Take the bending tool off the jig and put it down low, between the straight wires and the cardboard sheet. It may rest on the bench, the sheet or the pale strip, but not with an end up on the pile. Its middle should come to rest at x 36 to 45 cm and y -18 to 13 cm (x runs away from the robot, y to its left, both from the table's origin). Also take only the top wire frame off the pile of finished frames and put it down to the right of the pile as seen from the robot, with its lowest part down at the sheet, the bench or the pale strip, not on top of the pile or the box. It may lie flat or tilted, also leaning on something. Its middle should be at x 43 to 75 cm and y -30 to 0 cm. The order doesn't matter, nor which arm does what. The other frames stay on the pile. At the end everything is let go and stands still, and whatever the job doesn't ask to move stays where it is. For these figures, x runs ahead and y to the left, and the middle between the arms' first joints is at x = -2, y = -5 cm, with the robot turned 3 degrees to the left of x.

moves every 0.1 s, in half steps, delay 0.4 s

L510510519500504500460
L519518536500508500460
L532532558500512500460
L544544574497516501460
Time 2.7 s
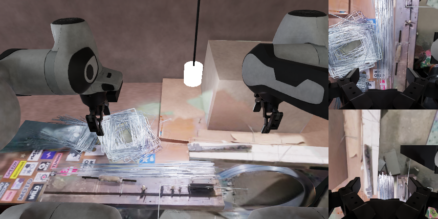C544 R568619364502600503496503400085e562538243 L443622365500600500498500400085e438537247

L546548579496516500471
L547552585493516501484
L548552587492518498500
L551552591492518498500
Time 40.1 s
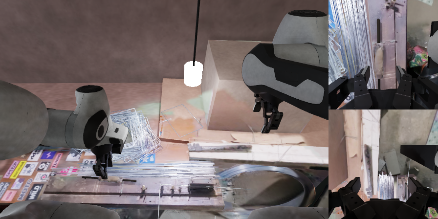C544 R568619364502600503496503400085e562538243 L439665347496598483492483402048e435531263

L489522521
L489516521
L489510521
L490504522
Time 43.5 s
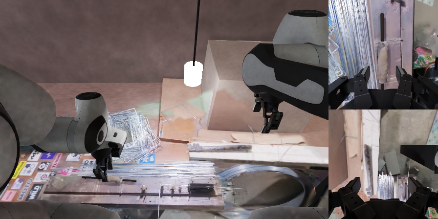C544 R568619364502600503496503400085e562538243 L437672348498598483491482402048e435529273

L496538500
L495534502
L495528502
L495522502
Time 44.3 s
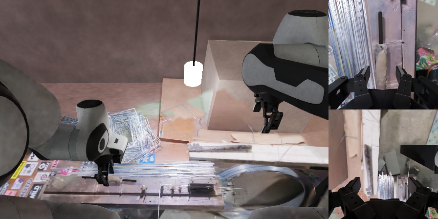C544 R568619364502600503496503400085e562538243 L438677347498599484491484402048e436529277

L495512502
L496506503
L495502504
L496496507
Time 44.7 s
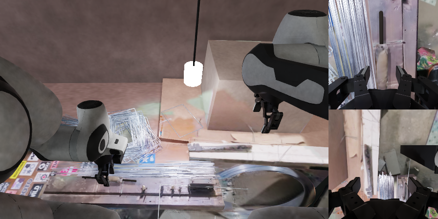C544 R568619364502600503496503400085e562538243 L438678347498599484491484402048e436529279

L496494507
L497494505
L499496502
hold
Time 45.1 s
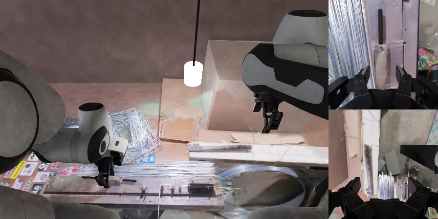C544 R568619364502600503496503400085e562538243 L437680347498599483491483402048e436529282

hold
hold
hold
hold
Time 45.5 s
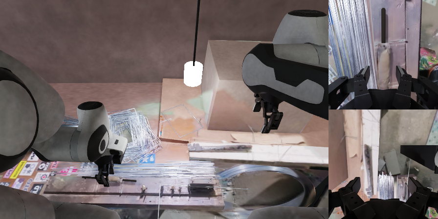C544 R568619364502600503496503400085e562538243 L437679348498599484492484402048e436529282

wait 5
L500498500500502500460
L500498500500502500460
L500498500500500500460
L500498500500500500468
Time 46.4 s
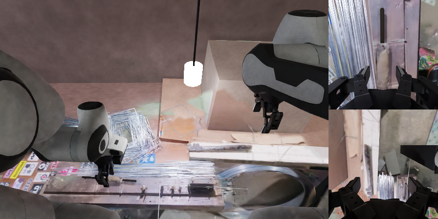C544 R568619364502600503496503400085e562538243 L437679347498599483491483402048e436529282

L501500498500500500479
L501500498500500500479
L501500498500500500479
hold
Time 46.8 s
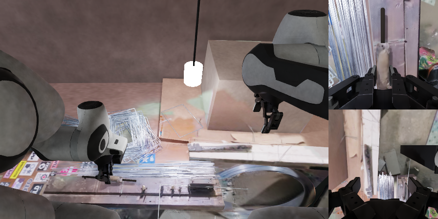C544 R568619364502600503496503400085e562538243 L437679348498599483491483402021e436529282

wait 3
L500484500
L500468500
L502442501
L502418505
L502396508
L502384508507500499490
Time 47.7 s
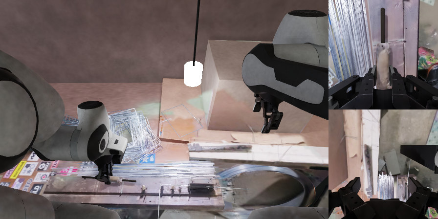C544 R568619364502600503496503400085e562538243 L437679347498598482491482402021e436529281

L503410506507500499490
L502442505507500499490
L503474504
L502494501
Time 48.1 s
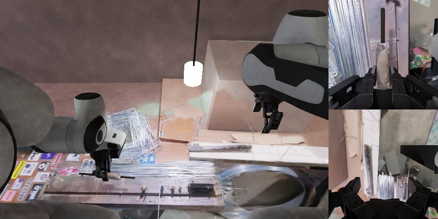C544 R568619364502600503496503400085e562538243 L437672347498598480491480402021e435530272

hold
hold
hold
hold
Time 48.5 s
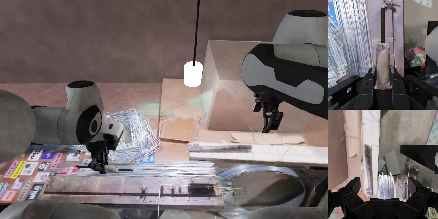C544 R568619364502600503496503400085e562538243 L437660348499599483491483402021e433533258

hold
hold
hold
hold
hold
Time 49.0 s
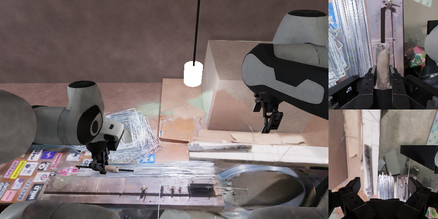C544 R568619364502600503496503400085e562538243 L437660347499599483490483402021e434533258

L518490512500494500490
L535480523500490500490
L556470539499484502490
L571464554499478502490
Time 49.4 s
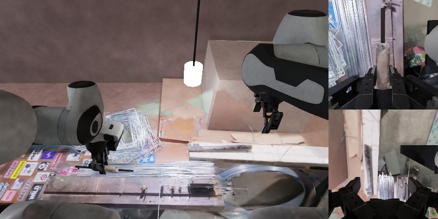C544 R568619364502600503496503400085e562538243 L437660347499599483491483402021e434533258

L576464557498478504490
L581472560496478503490
L583480561495478502490
L587486563495476502490
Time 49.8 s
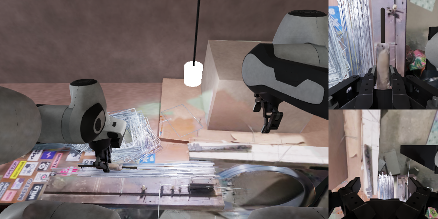C544 R568619364502600503496503400085e562538243 L441658349500599484496484401021e435533259

L565490549495482502490
L567494552495482502490
L573496555496478500490
L583494561497476501490
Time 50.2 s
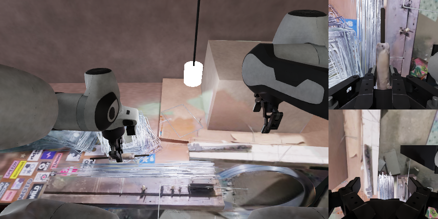C544 R568619364502600503496503400085e562538243 L451655356502599486505485401021e436531264

L567494552499482502490
L573496555499482502490
L575498559500478500490
L586496564500476500490
